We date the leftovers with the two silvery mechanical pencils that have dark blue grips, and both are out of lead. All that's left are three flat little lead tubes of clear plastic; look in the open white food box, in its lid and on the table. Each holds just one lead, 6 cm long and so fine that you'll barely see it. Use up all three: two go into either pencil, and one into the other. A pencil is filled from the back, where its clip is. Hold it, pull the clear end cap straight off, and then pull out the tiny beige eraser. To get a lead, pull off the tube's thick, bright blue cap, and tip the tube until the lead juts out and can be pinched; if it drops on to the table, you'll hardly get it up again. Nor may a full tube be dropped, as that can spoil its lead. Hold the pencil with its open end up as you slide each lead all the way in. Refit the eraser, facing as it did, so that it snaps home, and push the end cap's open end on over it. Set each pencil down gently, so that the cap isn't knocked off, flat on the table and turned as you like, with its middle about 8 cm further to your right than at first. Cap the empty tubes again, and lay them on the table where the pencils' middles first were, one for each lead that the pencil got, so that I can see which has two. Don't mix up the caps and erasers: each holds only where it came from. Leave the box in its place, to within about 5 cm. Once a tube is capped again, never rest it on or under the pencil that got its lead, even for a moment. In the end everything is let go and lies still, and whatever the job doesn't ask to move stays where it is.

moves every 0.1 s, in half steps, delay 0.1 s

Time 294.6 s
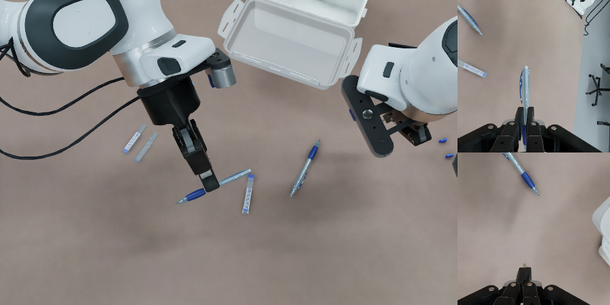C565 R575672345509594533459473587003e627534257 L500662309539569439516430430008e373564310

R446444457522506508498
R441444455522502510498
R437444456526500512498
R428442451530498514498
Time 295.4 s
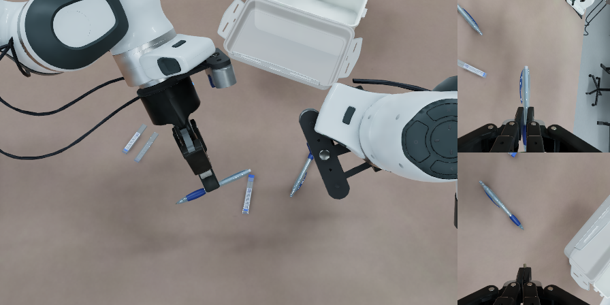C565 R557663335504585552460454579003e626534249 L500662309539569439516430430008e373564310

R417452442529488522498
R413454437529486522498
R415454443526486522498
R414460447523488518498
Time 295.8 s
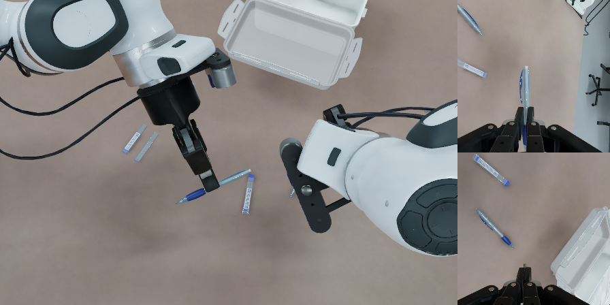C565 R545660328494578563459441569003e626534247 L500662309539569439516430430008e373564310

R412466451519492516498
R412474454513494512498
R431484464506496510498
R437498469502496509498
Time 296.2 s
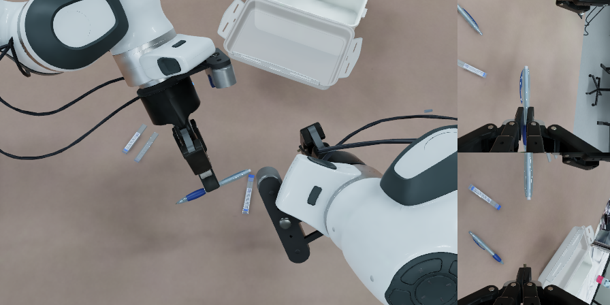C565 R535656322487571570460432561003e624534245 L500662309539569439516430430008e373564310

R444504477500498506498
R445508475
R445508475
R450506474498500507498
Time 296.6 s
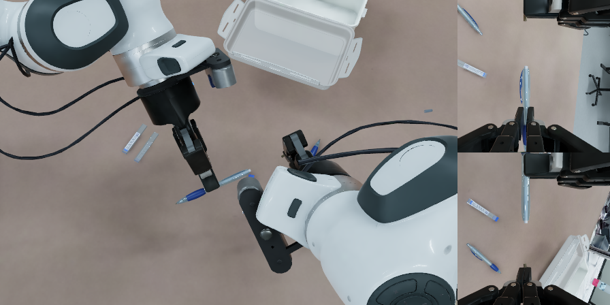C565 R529657320486570571459431560003e621535247 L500662309539569439516430430008e373564310

R457504476498500507498
R462502477498500507498
R464502478
R465500477
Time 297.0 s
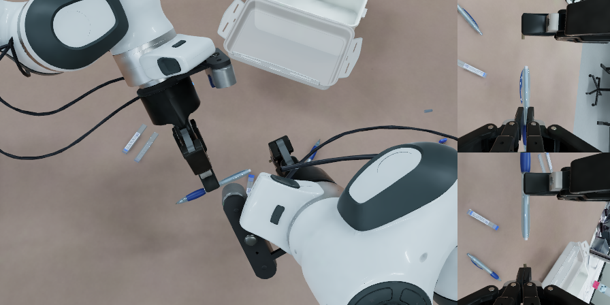C565 R525658319486570570460431560003e619535250 L500662309539569439516430430008e373564310

R465500477
R470500480
R476498481
R480498483
